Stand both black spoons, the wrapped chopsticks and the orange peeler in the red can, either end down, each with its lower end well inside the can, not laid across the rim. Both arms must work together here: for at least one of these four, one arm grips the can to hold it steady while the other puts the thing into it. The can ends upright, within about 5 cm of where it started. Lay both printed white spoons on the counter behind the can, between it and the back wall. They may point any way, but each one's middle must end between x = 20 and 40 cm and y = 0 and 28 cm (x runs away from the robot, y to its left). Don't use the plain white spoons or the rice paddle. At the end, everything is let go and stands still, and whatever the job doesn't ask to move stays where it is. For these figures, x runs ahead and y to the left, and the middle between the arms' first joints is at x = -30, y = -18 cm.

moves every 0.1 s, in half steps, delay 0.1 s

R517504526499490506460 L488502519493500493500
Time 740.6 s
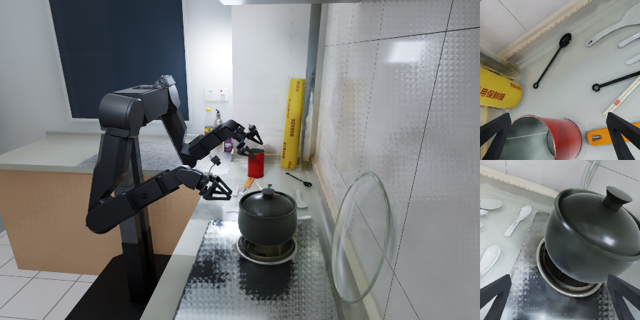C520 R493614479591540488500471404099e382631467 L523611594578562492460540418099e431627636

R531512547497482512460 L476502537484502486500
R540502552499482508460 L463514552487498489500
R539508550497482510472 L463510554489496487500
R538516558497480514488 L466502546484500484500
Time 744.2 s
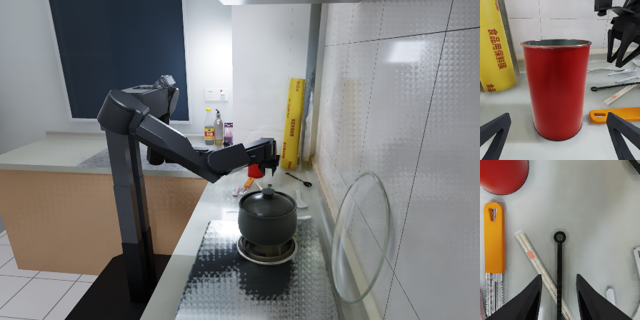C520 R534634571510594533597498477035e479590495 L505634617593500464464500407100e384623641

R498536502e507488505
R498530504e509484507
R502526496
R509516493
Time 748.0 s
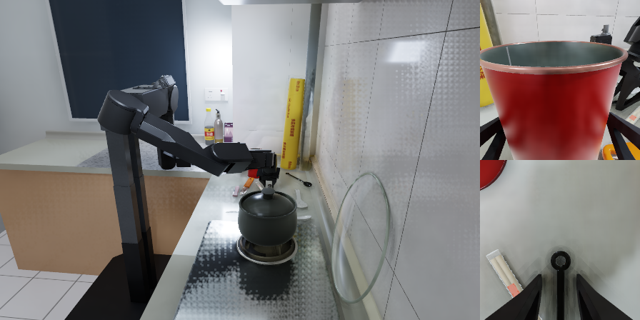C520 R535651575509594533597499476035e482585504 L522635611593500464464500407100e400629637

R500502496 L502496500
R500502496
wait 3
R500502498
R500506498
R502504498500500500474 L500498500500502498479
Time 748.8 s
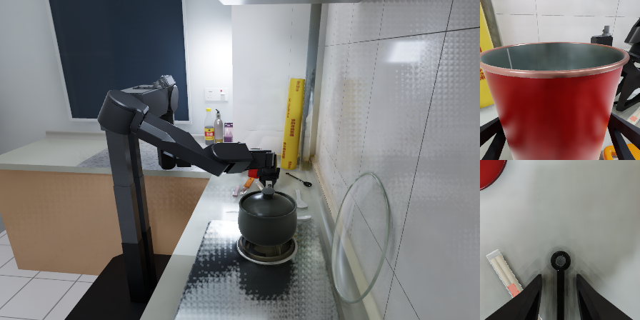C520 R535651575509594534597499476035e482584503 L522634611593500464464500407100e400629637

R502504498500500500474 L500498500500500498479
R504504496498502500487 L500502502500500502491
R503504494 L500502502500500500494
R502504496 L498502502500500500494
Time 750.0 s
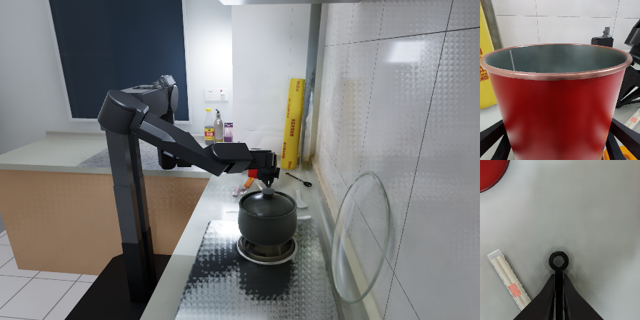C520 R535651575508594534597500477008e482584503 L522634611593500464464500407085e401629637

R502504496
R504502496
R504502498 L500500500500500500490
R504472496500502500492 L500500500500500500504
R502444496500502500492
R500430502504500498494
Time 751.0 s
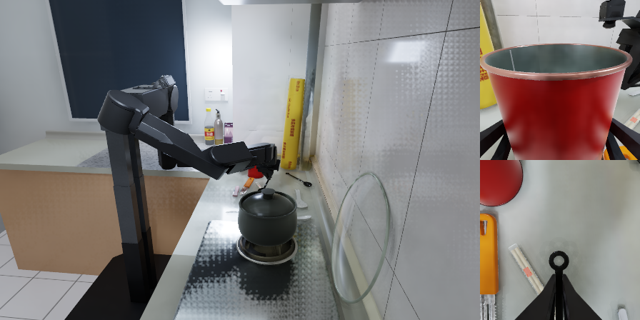C520 R535638574511592538596500473007e482585496 L522634611593500464464500407085e401629637

R495412545533500489494 L500500500500500500504
R494420543531500489494
R488424543531500491494
R488428543533502491494e495510488
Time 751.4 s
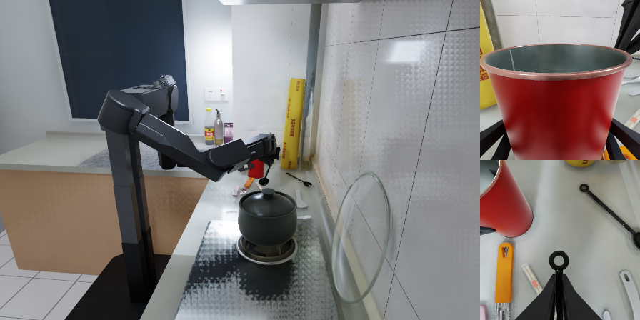C520 R536623580519582553596497471007e481586491 L522634611593500464464500407085e401629637

R488434539529500491494e495506492 L500500500500500500490
R486432538525500491494 L500500500500500500504
R487424546531502491494
R486430542529500491494
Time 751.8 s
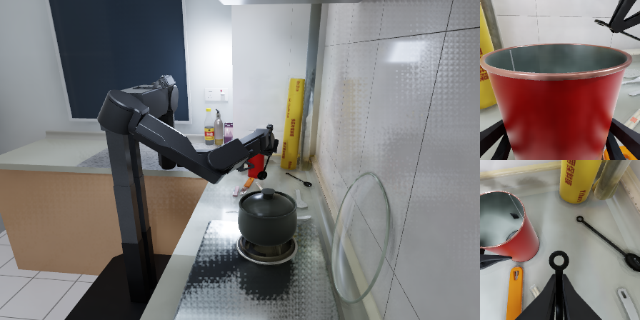C520 R536612586525570567594498467007e480587490 L522634611593500464464500407085e401629637

R484430544529500491494
R485424548533502489494
R480430544529500491494
R475426553529498491494e498508518
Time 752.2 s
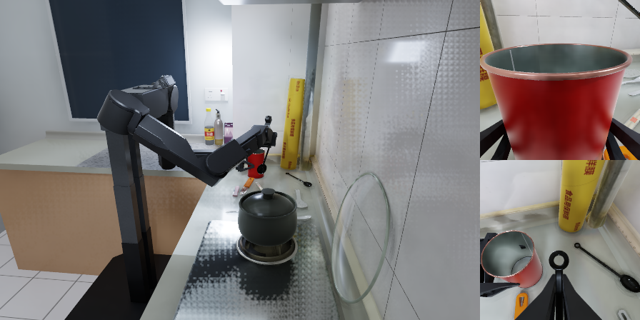C520 R535602591532555577593498463007e479590490 L522634611593500464464500407085e401629637

R479418554535502488494e498506522
R477430547527498491494
R469432551527496491494
R473424555535502490494
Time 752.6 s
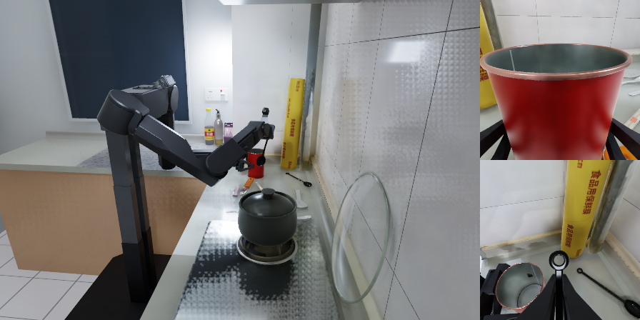C520 R534590597537538585592499460007e478591492 L522634611593500464464500407085e401629637

R474434545529500491494
R472432545531500491494e497506526
R478422544537504488494e497506530
R470448541521496492494
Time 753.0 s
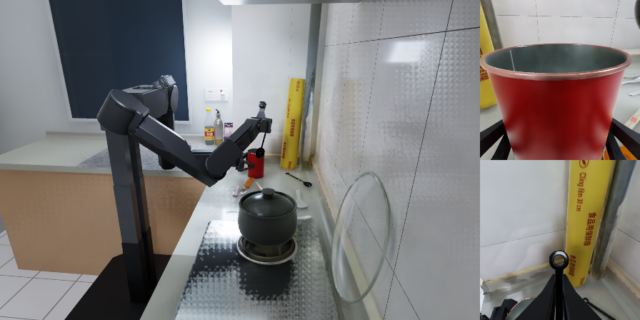C520 R534579603543517589590502456007e477594496 L522634611593500464464500407085e401629637

R465450548525496491494 L500500498500500500490
R471442547535502490494 L500500500500500500504
R467450550539504492494e486518544
R466452546541504490494e488514541
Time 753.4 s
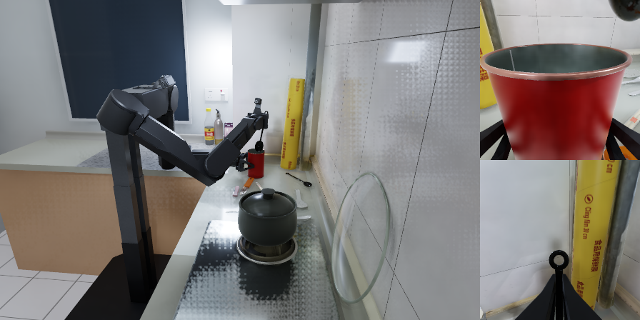C520 R531571610547495588588505454007e475597501 L522634611593500464464500407085e401629637

R465486536527500491494
R471508531524500496494
R476540523514498499494 L500500500500500500490
R485564514e490514499 L500500500500500500504
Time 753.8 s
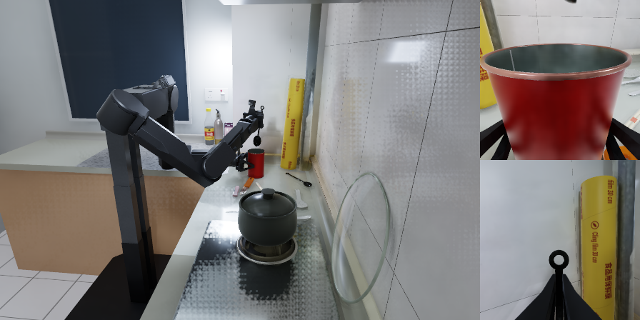C520 R526568614547474584588508453007e473600505 L522634611593500464464500407085e401629637

R491572507e493510493
R494574501
R500568498
R494566501
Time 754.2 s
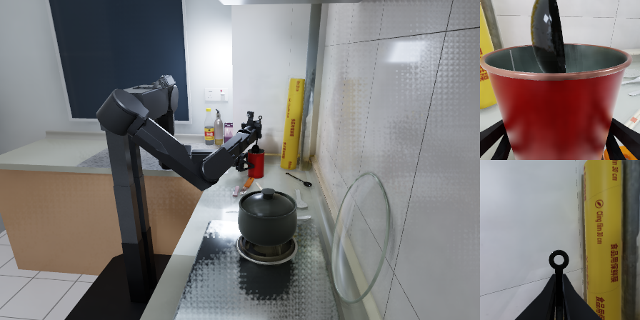C520 R525581615547473584588508454007e471603505 L522634611593500464464500407085e401629637

R492556503
R494550501
R496542500e500500498
R496526502e506494497
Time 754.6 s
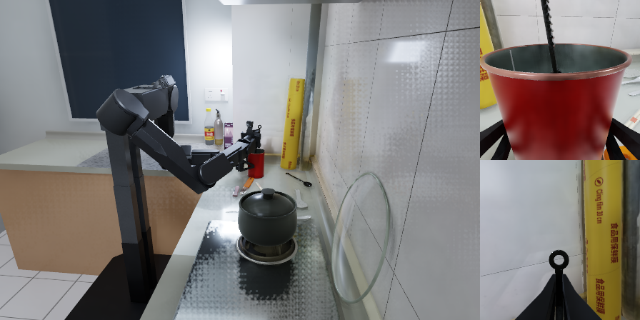C520 R524592615547473584588509454007e468606505 L522634611593500464464500407085e401629637

R496518504
R500508502
R498510502
R496510504
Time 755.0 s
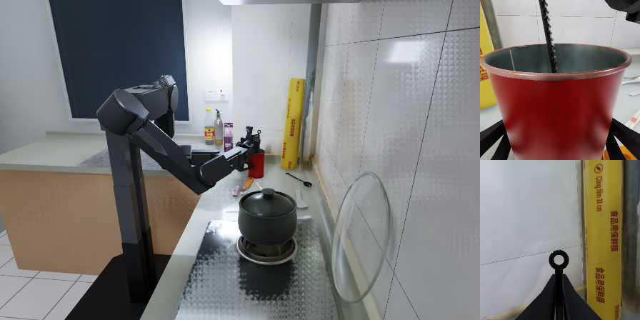C520 R524598615547474584588509454007e468606504 L522634611593500464464500407085e401629637

R496508504
R498508504e506492501
R496510504e508490501
R496508504 L500500500500500500490
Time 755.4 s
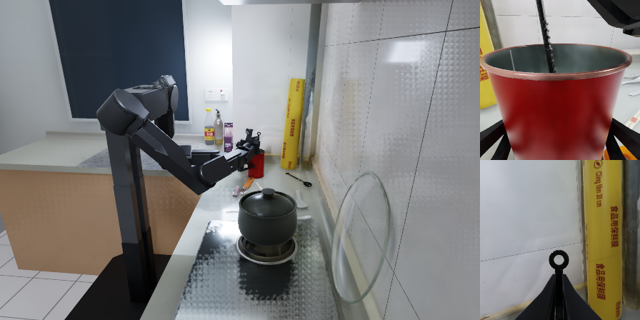C520 R523601615547474585588510454007e468606504 L522634611593500464464500407085e401629637

R504492502 L500500500500500500504
R502486502
R502484504
R502484504
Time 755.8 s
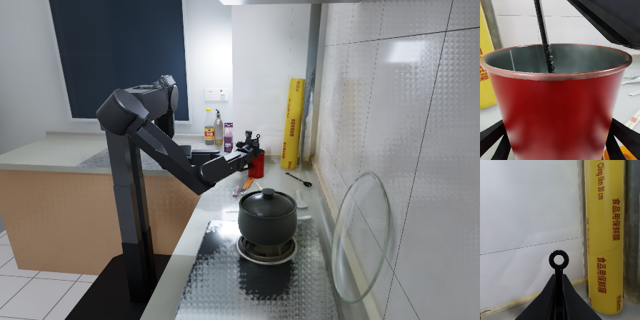C520 R522603615547475585588509454007e469605504 L522634611593500464464500407085e401629637

R502484504
R500486504
R500490504
R498492502
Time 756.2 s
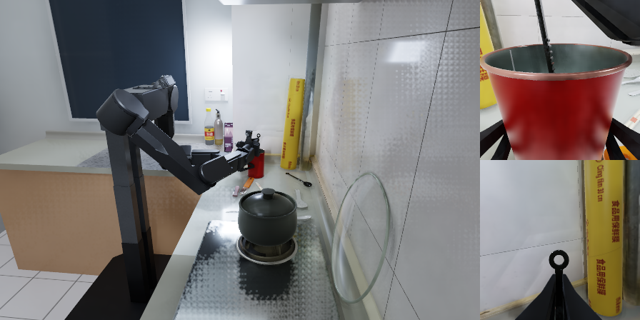C520 R523603615547475585588509454007e469605504 L522634611593500464464500407085e401629637

R498494502
R498494502
hold
R500498500500500500518 L500500500500500500490
R500498500500500500518 L500500500500500500504
R500498500500500500514
hold
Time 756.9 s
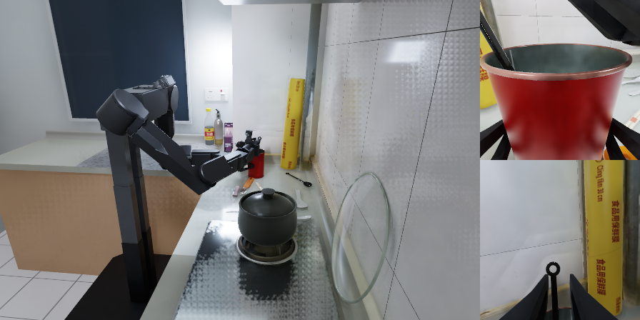C520 R523603615547475585588509454022e469605504 L522634611593500464464500407085e401629637

hold
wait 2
R487486475
R473474453
R466470447
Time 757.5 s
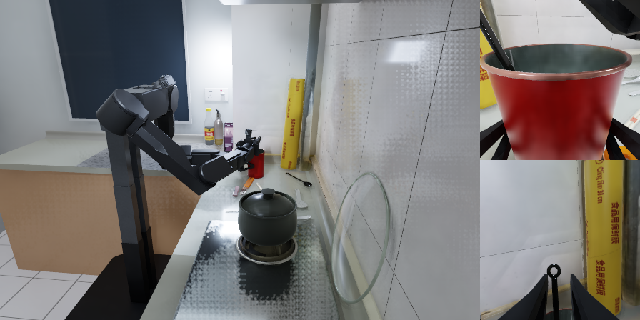C520 R522600613547475585588508454023e469606502 L522634611593500464464500407085e401629637

R472482441502504504519
R468488439499508508519
R467486429499508508510
R478490426497514510500
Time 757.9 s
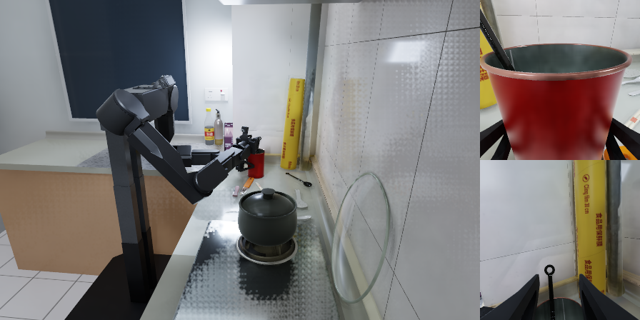C520 R519596601552478583585510449041e465609490 L522634611593500464464500407085e401629637

R488498425495518515500
R486500441497514512500
R494506438495516515500
R501512434494520517500
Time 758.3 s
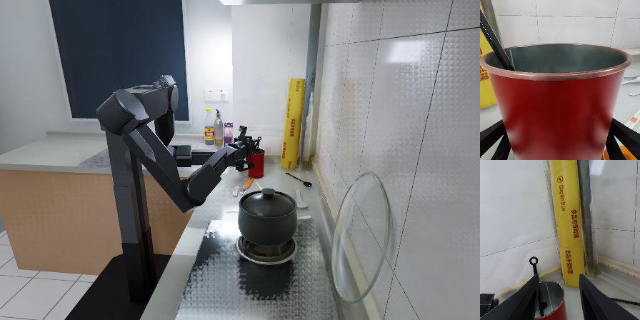C520 R519595587564487576577515438041e460612480 L522634611593500464464500407085e401629637

R500512442495516513500
R500516442493516513500
R505518435491520515500e467520477
R504516441493518511500e468520479
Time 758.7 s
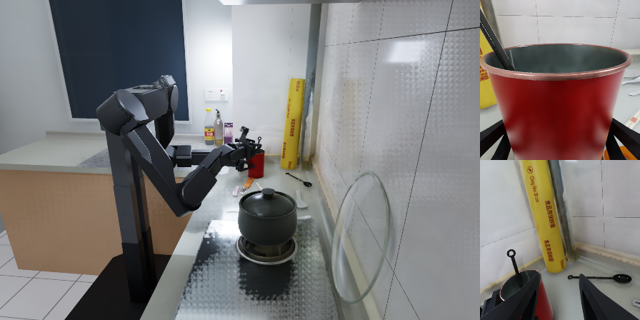C520 R521597575575499567565519427041e457613475 L522634611593500464464500407085e401629637

R506520441495518515500
R507524435492520517500
R508518437493518511500
R504522441493516513500
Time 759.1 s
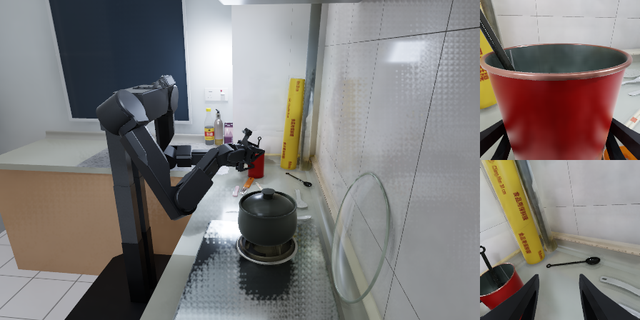C520 R524600563583510555552521417041e453615471 L522634611593500464464500407085e401629637

R507528435490520517500
R508522441491518513500 L500500500500500500490
R508522441493518511500e482506486
R511522434491520513500e484506486 L500500500500500500504
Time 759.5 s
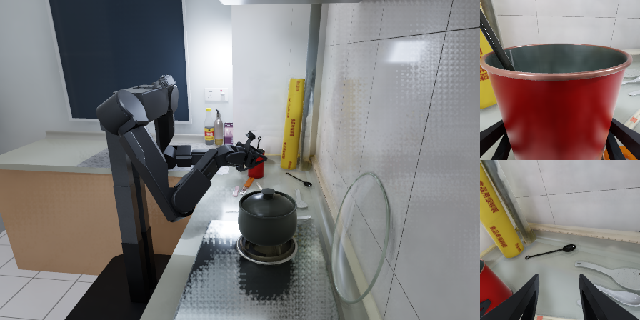C520 R527604551588522543538520410041e452614468 L522634611593500464464500407085e401629637

R508526441493518515500
R508528439491518515500
R509530433490522517500
R512524440491518511500
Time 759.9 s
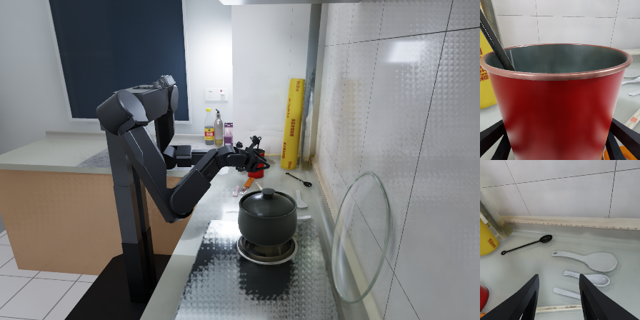C520 R529610540589535529523519405041e451614465 L522634611593500464464500407085e401629637

R514526442491518511500
R517530432489522515500
R518524438489520511500
R518528438489520513500
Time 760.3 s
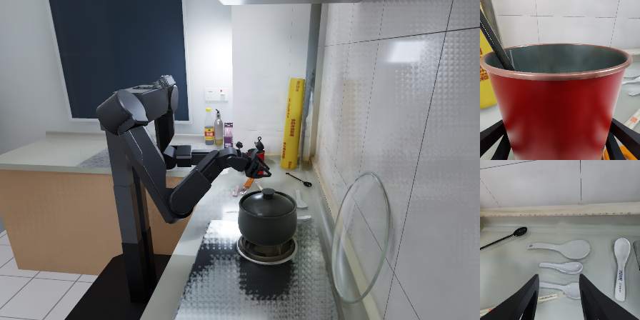C520 R531614529588545515509516402041e451612463 L522634611593500464464500407085e401629637

R518538436488522517500
R518532442487520511500e502496496
R518538444487518513500e500500498
R516554444492522519500
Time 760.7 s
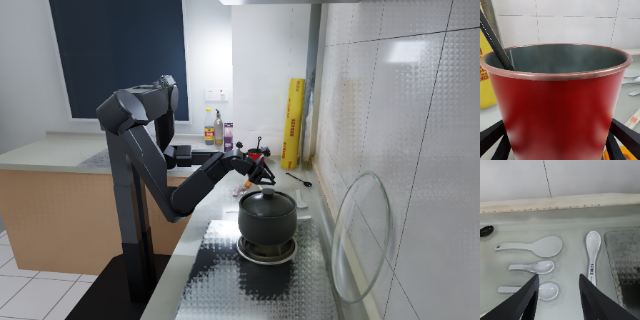C520 R535619518584554500494510401041e453610462 L522634611593500464464500407085e401629637

R517550448491522515500
R520548460491516511500
R521548472493512509500
R518552476495512511500
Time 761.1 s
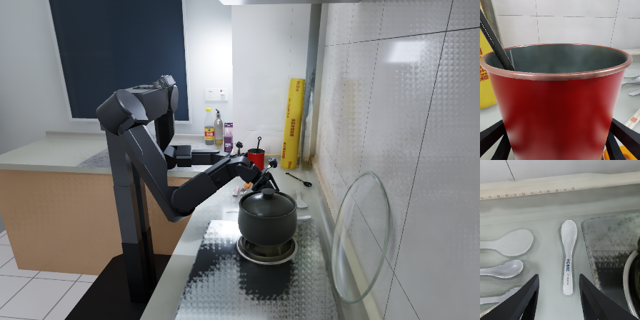C520 R538629508578561486480503402041e454610462 L522634611593500464464500407085e401629637

R514546482497510508500
R511538491498506504500
R508534497
R504532500
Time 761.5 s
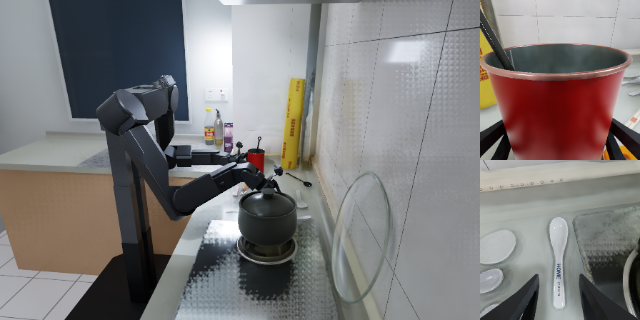C520 R542635505575563481475500403041e454611465 L522634611593500464464500407085e401629637

R502530502
R498530502
R496532504
R494534503
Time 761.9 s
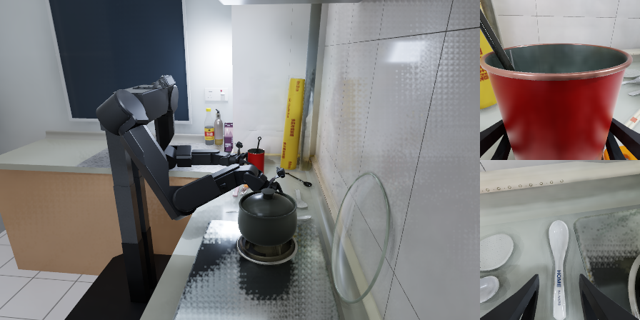C520 R544637504576562481475501403041e454611466 L522634611593500464464500407085e401629637

R496534502
R492530503
R490522503
R490518505
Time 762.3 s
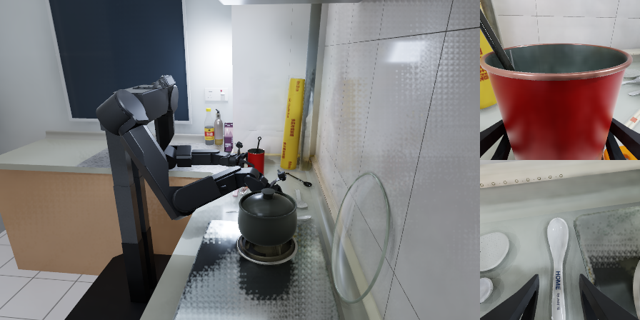C520 R545640504575563480474500403041e454612467 L522634611593500464464500407085e401629637

R492516505
R492516505
R492516505
R492514505
R496508504
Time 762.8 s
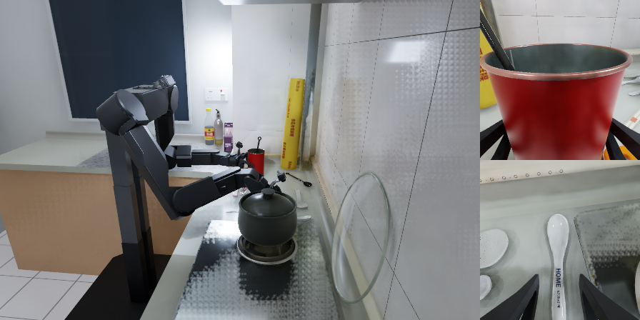C520 R544641504575563481474500403041e453613467 L522634611593500464464500407085e401629637

hold
hold
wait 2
R500506500
R502512500
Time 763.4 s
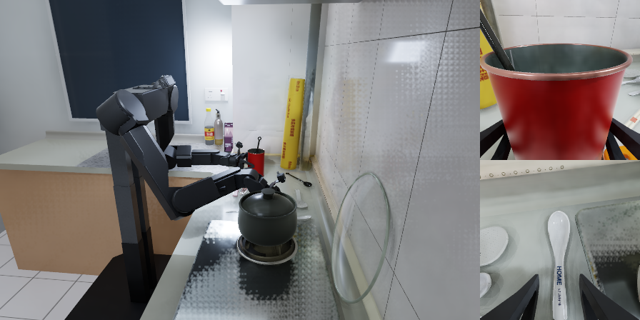C520 R544642504575564481475500403041e453613467 L522634611593500464464500407085e401629637

R502518500
R502520498
R502518498
R502518498
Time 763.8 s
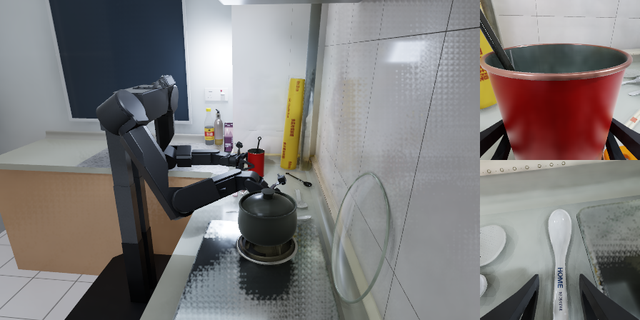C520 R545644504575563481475500403041e453614468 L522634611593500464464500407085e401629637

R502518498
R502518498
R502516498
R504516498
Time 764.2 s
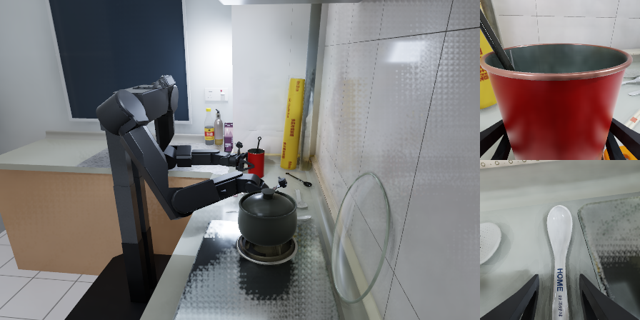C520 R546647504575563481475500403041e452615469 L522634611593500464464500407085e401629637

R502514498
R500514498
R500516498
R500518500
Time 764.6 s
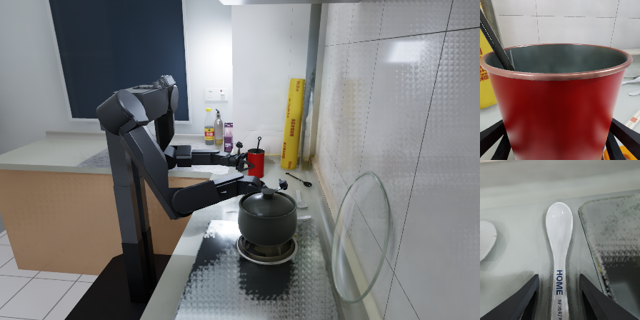C520 R546649504575563481475500403041e452615470 L522634611593500464464500407085e401629637

R498516498
R498512498
R496512498
R500500500500500500500
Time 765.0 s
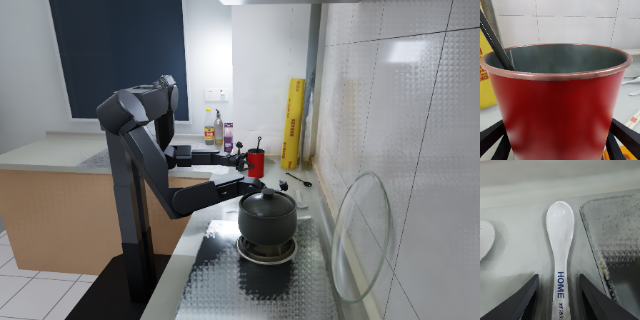C520 R547650504576563481475501403041e452616471 L522634611593500464464500407085e401629637

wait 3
R500504500
R500508500
R498508500500500502460
R496508500500500502460
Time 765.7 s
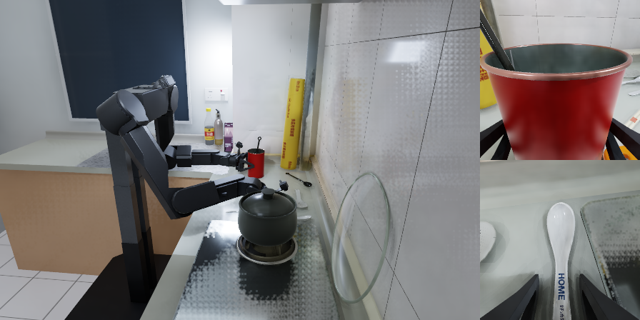C520 R548650504576562481475501403034e452616471 L522634611593500464464500407085e401629637

R498506500500500502474
R496506500500500502489
R498506500500500502489
R496506500500500502489
